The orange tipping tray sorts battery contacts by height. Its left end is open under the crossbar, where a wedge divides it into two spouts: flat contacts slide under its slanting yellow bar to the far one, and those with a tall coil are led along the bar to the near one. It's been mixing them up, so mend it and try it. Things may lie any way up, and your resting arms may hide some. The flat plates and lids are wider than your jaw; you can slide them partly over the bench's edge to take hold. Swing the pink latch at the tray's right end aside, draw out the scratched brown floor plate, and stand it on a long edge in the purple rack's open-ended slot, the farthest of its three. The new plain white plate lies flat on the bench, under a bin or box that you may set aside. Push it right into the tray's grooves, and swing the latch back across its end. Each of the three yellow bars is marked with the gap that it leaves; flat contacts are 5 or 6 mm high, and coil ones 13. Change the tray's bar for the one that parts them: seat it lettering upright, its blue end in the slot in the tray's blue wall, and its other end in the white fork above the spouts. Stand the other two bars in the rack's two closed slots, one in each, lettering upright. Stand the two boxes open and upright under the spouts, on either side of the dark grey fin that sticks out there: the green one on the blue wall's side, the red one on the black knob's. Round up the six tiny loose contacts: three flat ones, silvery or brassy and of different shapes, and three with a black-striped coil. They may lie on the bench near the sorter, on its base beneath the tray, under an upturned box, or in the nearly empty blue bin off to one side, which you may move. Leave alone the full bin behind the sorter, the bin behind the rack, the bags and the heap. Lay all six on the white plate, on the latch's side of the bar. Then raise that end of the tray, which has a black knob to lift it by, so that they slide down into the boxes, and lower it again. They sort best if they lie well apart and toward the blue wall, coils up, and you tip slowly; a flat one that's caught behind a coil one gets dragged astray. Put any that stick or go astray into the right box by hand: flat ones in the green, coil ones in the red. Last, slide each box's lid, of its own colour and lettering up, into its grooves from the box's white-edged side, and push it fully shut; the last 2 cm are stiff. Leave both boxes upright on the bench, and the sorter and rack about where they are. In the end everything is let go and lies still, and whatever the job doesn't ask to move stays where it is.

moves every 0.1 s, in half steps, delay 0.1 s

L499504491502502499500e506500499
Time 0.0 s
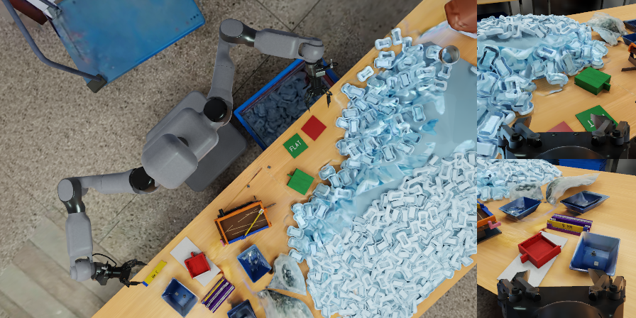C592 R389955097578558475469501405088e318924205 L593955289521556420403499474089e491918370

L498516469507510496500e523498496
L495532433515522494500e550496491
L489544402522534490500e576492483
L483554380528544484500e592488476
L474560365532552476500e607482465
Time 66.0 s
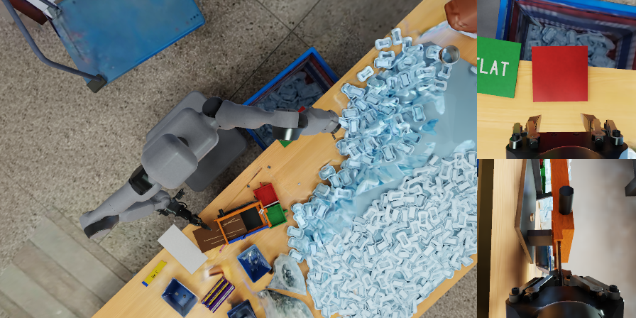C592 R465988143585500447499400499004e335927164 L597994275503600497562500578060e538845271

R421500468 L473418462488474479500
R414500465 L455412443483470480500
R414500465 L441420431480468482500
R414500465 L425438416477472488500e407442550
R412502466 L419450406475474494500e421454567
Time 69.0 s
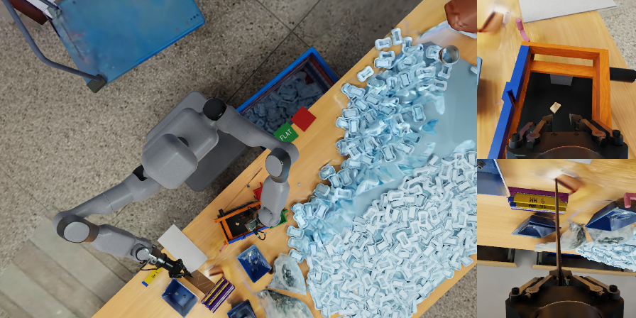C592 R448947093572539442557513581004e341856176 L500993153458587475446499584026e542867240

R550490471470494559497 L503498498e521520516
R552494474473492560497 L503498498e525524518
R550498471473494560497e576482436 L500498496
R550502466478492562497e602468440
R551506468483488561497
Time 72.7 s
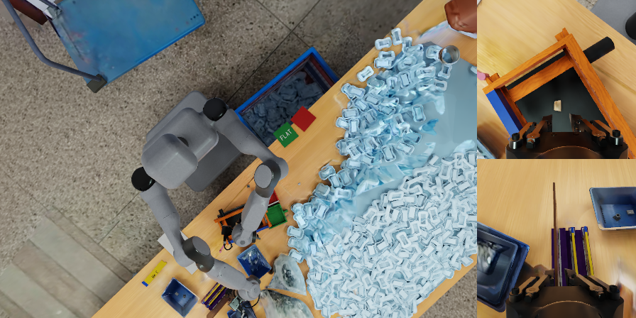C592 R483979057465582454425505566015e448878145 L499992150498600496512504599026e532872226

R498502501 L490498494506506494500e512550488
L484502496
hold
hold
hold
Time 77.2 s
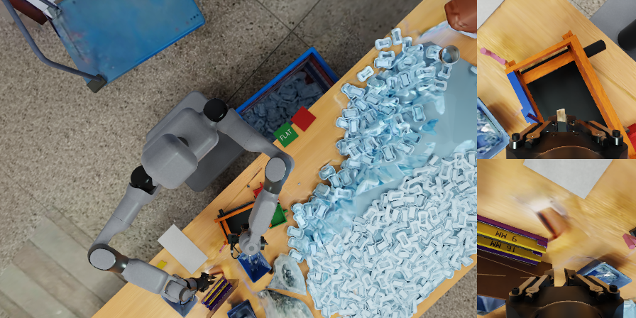C592 R469975087560579487533491594015e353891146 L504976149493600500502500600011e540879231

R469512539532538451500
R468512540532538451500 Le492486498
R469510539532540451500 Le492484498
R469512542532540451500 L504498500
R467512543532538451507
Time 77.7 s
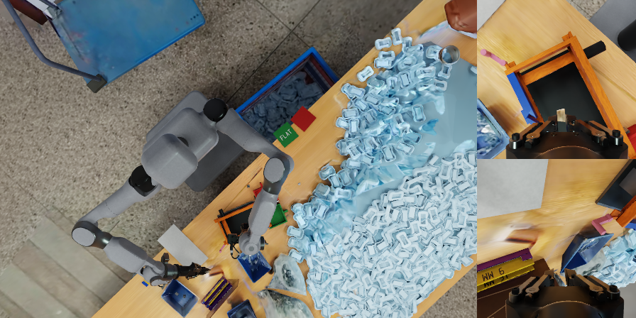C592 R462977096582553480549452573015e332916165 L504976149493600500502500600011e539878231

R465512544532540451507
R464514542533540453508
R463516547533540453505e482568627
R460514547533542453505
R459518552533540453500
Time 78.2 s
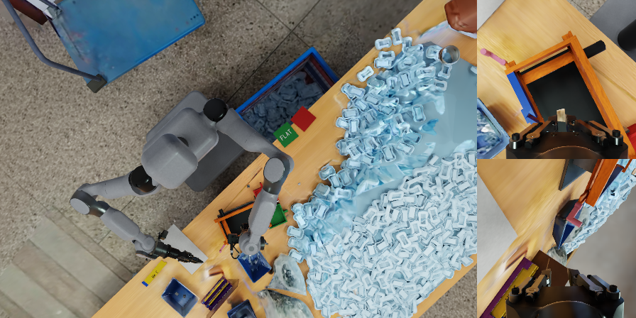C592 R453979105588523458539415536025e324939197 L504976149493600500502500600011e539877231

R457518553531542454500
R455520554532544456500
R452518561532542456500
R446520562532542456500 Le495490499
R435526571532544456500 Le494490497
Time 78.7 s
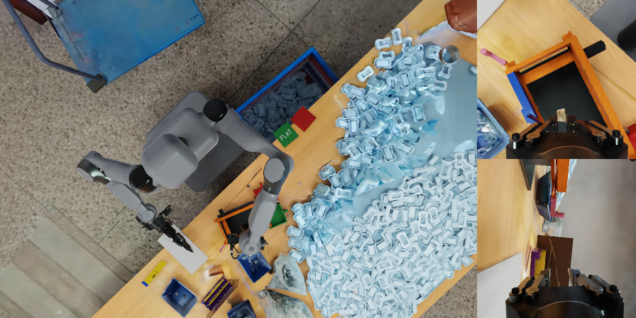C592 R441983118572504430507400500027e329948234 L504976149493600500502500600011e539877231

R430528578532544456500
R422532588528542458500e523444602
R415532592523540461500e509430574
R420540593518532468500
R423540587513526474500
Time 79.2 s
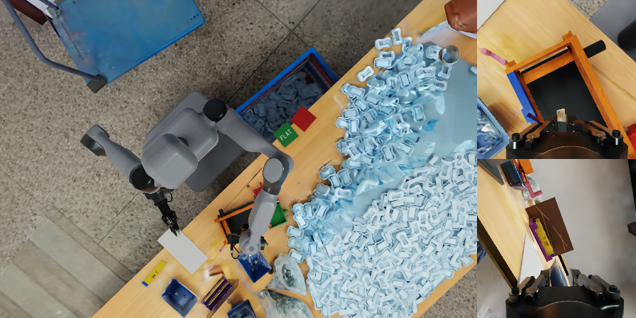C592 R421988139542500409464408484027e337939261 L504976149493600500502500600011e539876231

R443532561506518483500e488464507
R462526541506512490500e469476474
R489514520
R497510511
R499504503
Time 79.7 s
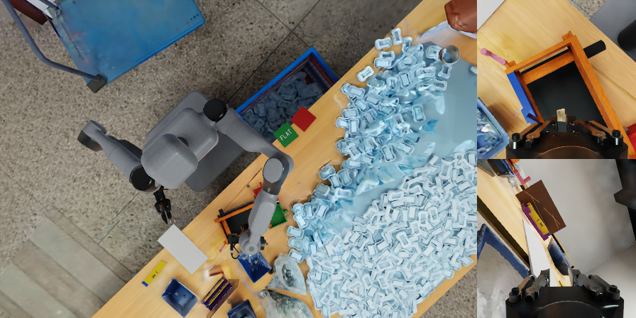C592 R411992150530499405451414485027e336932265 L504976149493600500502500600011e539876231

R499504503
R499504503
R499504503
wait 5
R501508497497500511500
R501516495493500520500
R504530491487500540500e480526454
R504540486481500555500e473534439
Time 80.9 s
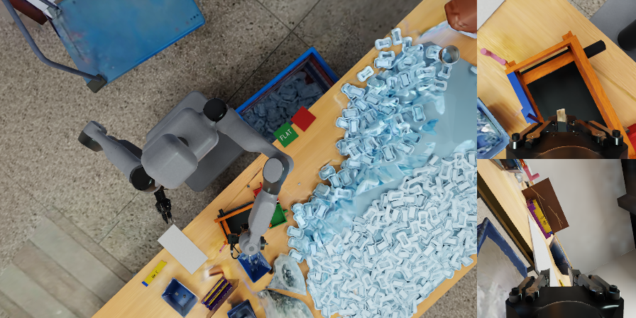C592 R410995149530500405462408488027e336934264 L504976149493600500502500600011e539876231

R512540481483496554500
R510538478485498549500
R515522459490500527500
R520510444498500508500
R518496443
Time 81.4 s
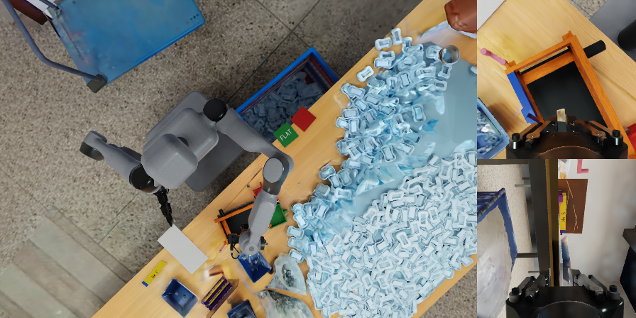C592 R413999143531501405499400499027e334943253 L504976149493600500502500600011e539876231

R514492452
R508494474499500498473
R504494491499500498473e508508505
R501498497499500498483e507504508
hold
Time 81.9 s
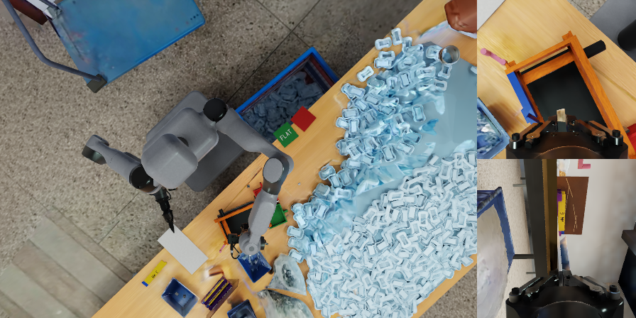C592 R415999135531500405499400500004e334947249 L504976149493600500502500600011e539876231

hold
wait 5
R500486500
R500470500
R499440498500498500497
R501412497497494499497
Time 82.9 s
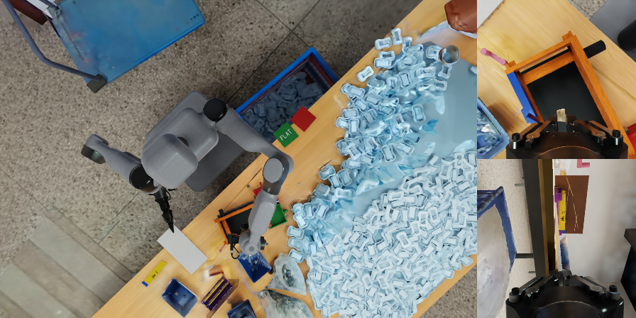C592 R415999135531502405500400498004e332944249 L504976149493600500502500600011e539876231

R497416490495476499497e459426489
R492438486496462498497e448412463
R478460478497448502497
R482470478497436502497
R478480471497434502497
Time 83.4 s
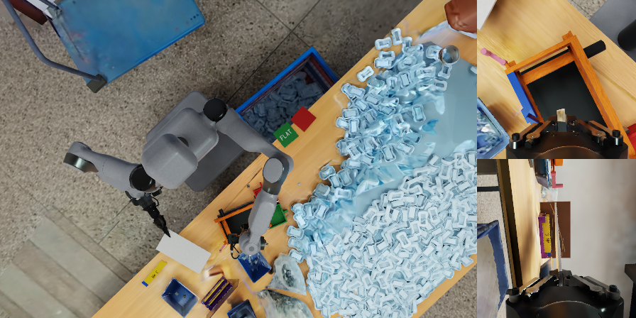C592 R413987133559500420498400498004e321925238 L504976149493600500502500600011e539876231

R483482468497436502497
R492482463497436502497
R502480464497434502497
R515476466497438502497
R526472469497442502497
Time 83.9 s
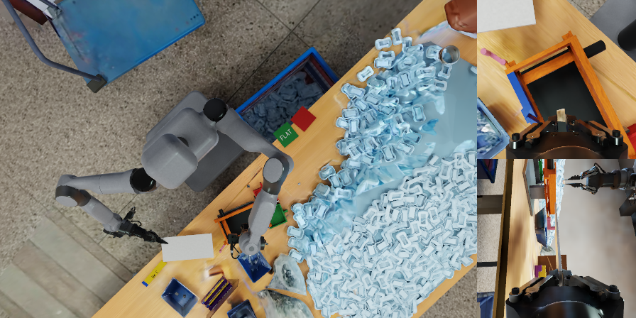C592 R412982127595500468499400498004e316913203 L504976149493600500502500600011e539876231

R530492484497460499497e535484377
R530514496497478499497e533488406
R519532512503490501497
R513526506
R508516505
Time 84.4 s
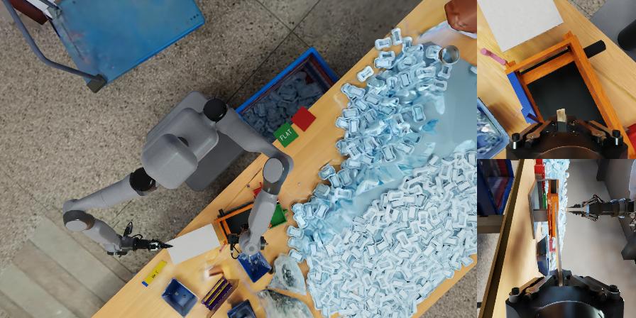C592 R417985124600501492501400499004e323911179 L504976149493600500502500600011e539876231

R506506503
R505498501
R505494501
R504494502
R505494504
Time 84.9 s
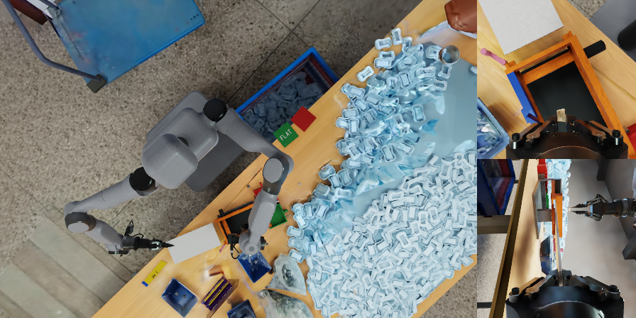C592 R418987124600501493501400498004e324912177 L504976149493600500502500600011e539876231

R505494504
R505494504
R505494504
R505494504
R504496502
R504498502
R501498502
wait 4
R508500498
R512502497
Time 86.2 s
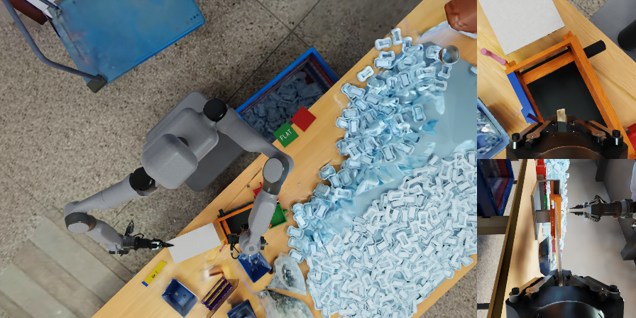C592 R418986125600500493500400499004e324913177 L504976149493600500502500600011e539876231

R519502500
R520500507
R518504508
R515506505
R508512502
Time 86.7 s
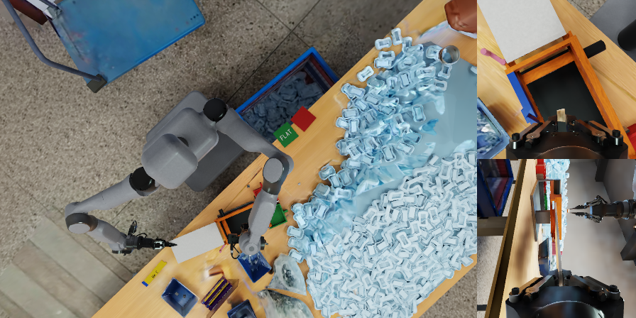C592 R422987126600500493500400499004e324913176 L504976149493600500502500600011e539876231

R503514501
R505510501
R512506505
R517504506
R520504507
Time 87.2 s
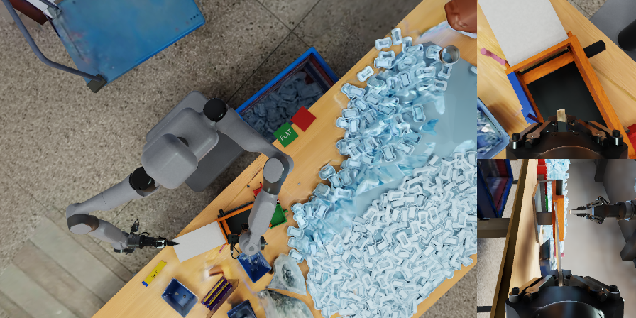C592 R425988126600499493499400499004e325914175 L504976149493600500502500600011e539876231

R518504508
R517504509
R510504506
R504504502
R501504502
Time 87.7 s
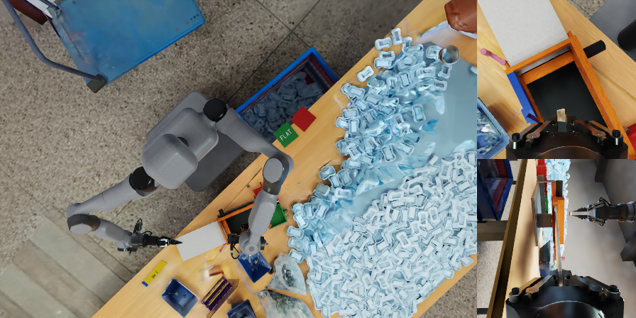C592 R428988128600499493499400499004e325915175 L504976149493600500502500600011e539876231

R498504501
R498504501
R498504501
R498504501
R498504501
R500504500
R500504500
R500504500
R500504500
R500504500
R510502506
R522502510
R536500518
R544498520
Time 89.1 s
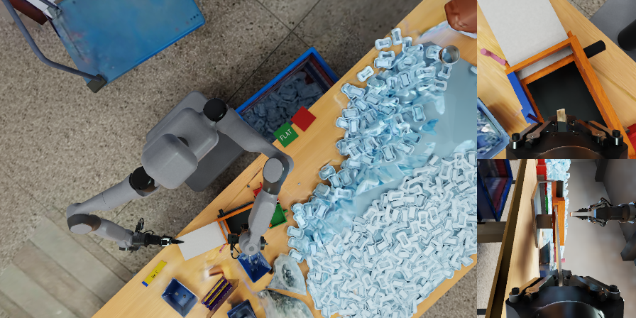C592 R431988129600499493499400499004e325915175 L504976149493600500502500600011e539876231

R556498528
R565500531
R569500534
R569500534
R569500534
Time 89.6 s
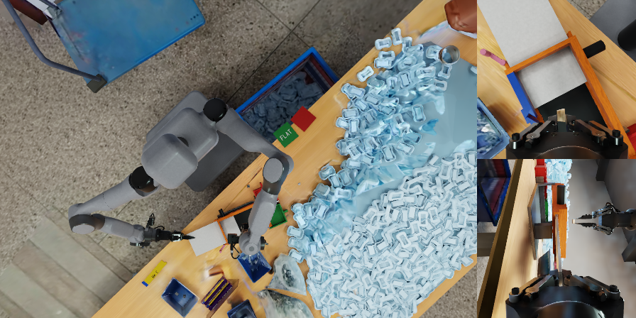C592 R446988135600500492500400499004e326918174 L504976149493600500502500600011e539876231

R569500534
R569500534
R569500534
R569500534
R569500534
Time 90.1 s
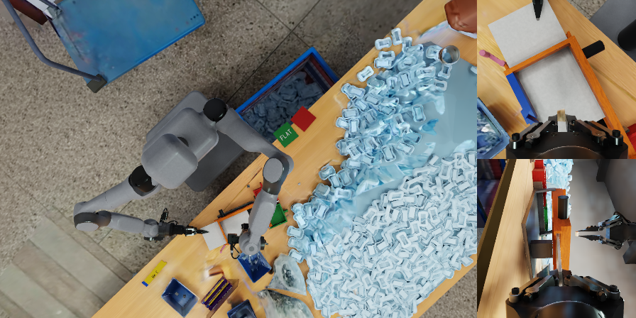C592 R464988142600500492500400499004e328927175 L504976149493600500502500600011e539876231

R554500529
R541500522
R522500513500498500514
R507500508500498500511
R500500504500498500508
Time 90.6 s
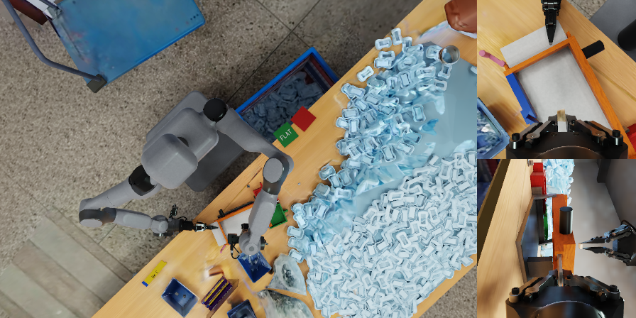C592 R474988147600500493500400499009e329936177 L504976149493600500502500600011e539876231

hold
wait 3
R488498491500508500500
R475498485500516500500
R471498487500518500500
R473496486499516498500
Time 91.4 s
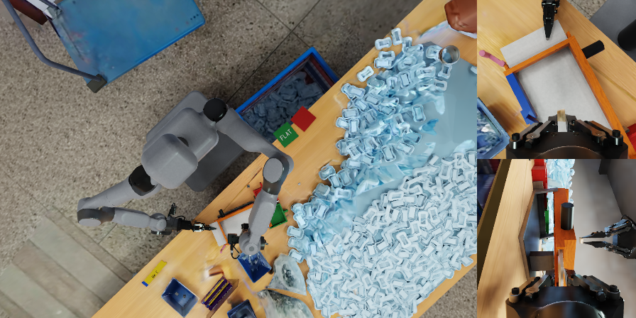C592 R471988145599501486501400499014e328934179 L504976149493600500502500600011e539876231

R483496491499510498486
R496498498500504500486
R500498500502502499493
hold
hold
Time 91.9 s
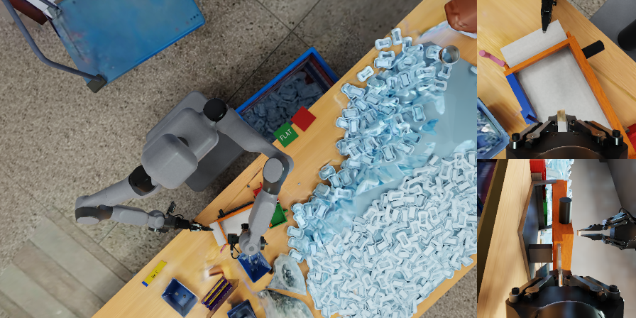C592 R468988144598500481500400500004e327933181 L504976149493600500502500600011e539876231

hold
R508502502
R517500506
R525500511
R526500513
R526500513
